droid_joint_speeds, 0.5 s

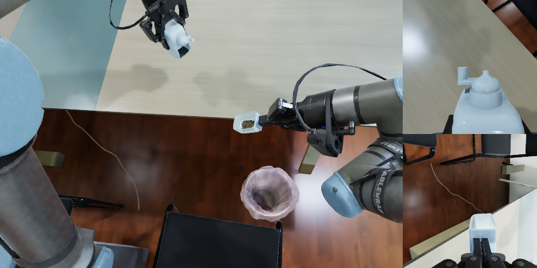R joints -46 -107 -133 11 120 -123, 393 -45 140, 4 77 -63, -1 63 77, 4. L joints -91 -115 -86 -76 78 124, 608 223 150, -15 -21 -97, -82 57 0, 60. Camera 76 0 765, 38 14 -91, 18 -98 -8

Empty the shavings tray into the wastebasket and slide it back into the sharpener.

[-0.12, -0.32, -0.32, 0.23, 0.10, -0.44, 1.00, 0.00, 0.00, 0.00, 0.00, 0.00, 0.00, 0.76]
